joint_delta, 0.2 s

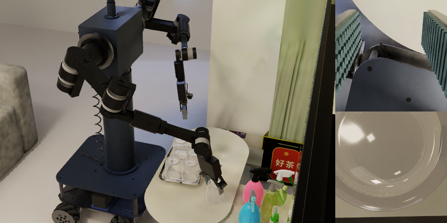R joints -23 65 -44 95 56 -45, 626 -263 67, 15 25 -96, 85 -52 0, 69. L joints 22 52 -108 118 -82 92, 349 193 134, 12 3 -99, 27 -96 0, 40. Torso joints 11. Base. Camera 930 -1840 1408, -27 82 -51, 95 32 0

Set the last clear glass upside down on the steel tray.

R500500500500500500495 L500500500500500500501 B500500500
